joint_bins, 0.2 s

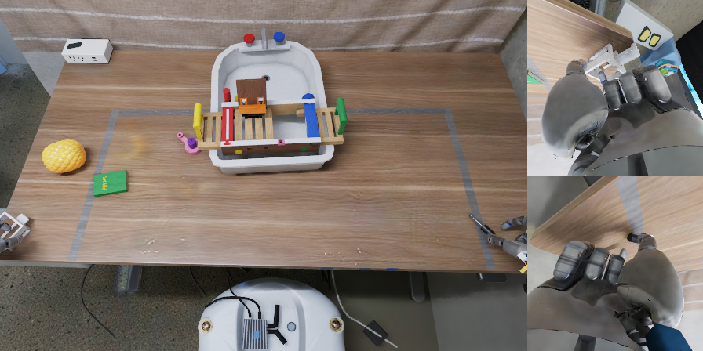R joints -102 -46 28 -114 -5 -32 1, 406 -556 31, 33 20 -92, -50 87 1, 36, tips -51 -139 234, -48 -185 235, -20 -142 134, 1 -143 131, 21 -149 123. L joints 98 51 -31 -100 12 21 -10, 417 628 48, 22 -14 -97, 54 84 0, 31, tips -66 146 219, -66 187 220, -32 149 122, -11 150 120, 9 156 112. Camera 158 9 845, 46 1 -89, -1 -100 -1

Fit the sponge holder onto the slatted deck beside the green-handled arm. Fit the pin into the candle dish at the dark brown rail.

131 128 124 132 127 130 126 95 128 128 128 128 128 128 128 128 128 128 128 128 128 128 128 125 128 132 131 128 127 130 81 128 128 128 128 128 128 128 128 128 128 128 128 128 128 128
